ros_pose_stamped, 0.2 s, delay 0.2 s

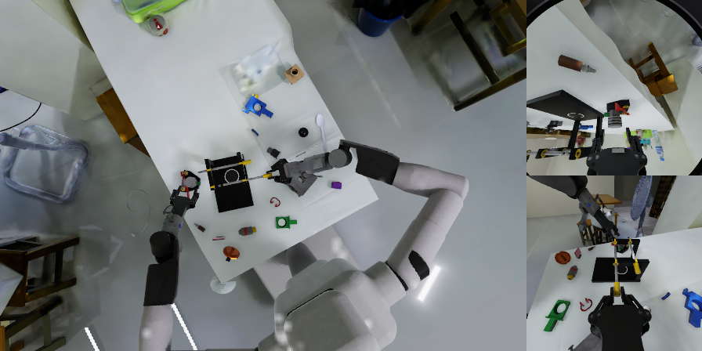R 399 -86 124, 32 81 -49, 93 -36 1, 14. L 518 199 86, 52 -48 -71, 68 73 0, 52. Camera 352 -34 1318, 5 -2 -100, -55 -84 -1
right_pose: {position: {x: 0.3991, y: -0.0863, z: 0.1243}, orientation: {x: -0.711, y: -0.489, z: -0.418, w: 0.284}}
right_gripper: {position: 0.0145}
left_pose: {position: {x: 0.5179, y: 0.1994, z: 0.0863}, orientation: {x: 0.338, y: 0.860, z: -0.139, w: 0.356}}
left_gripper: {position: 0.0521}

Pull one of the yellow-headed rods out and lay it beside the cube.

right_pose: {position: {x: 0.3941, y: -0.0993, z: 0.1240}, orientation: {x: -0.712, y: -0.489, z: -0.416, w: 0.284}}
right_gripper: {position: 0.0000}
left_pose: {position: {x: 0.5179, y: 0.1995, z: 0.0864}, orientation: {x: 0.338, y: 0.860, z: -0.139, w: 0.356}}
left_gripper: {position: 0.0530}
